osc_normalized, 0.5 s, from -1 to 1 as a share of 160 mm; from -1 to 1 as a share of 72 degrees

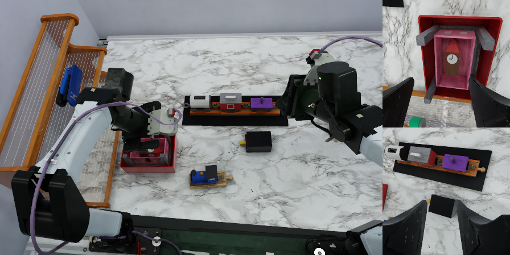R 332 -126 186, 73 41 -55, 26 -90 -34, 43. L 269 257 116, 18 -36 -92, -98 -5 -17, 76. Camera -128 5 865, 49 14 -86, 8 -99 -12

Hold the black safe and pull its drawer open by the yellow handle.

[-0.098, -0.064, -0.319, -0.132, 0.036, 0.391, -0.43, 0.238, -0.473, -0.111, -0.142, 0.001, 0.005, -0.34]
